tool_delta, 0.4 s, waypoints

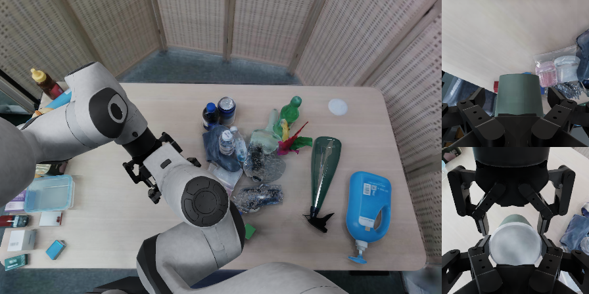R -119 664 174, -32 88 35, 74 0 67, 64. L -139 700 190, 39 81 -43, 73 1 68, 85. Camera 854, 2 93 36, 100 -2 0

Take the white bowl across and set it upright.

R500500500500500500460 L500500502500500500460
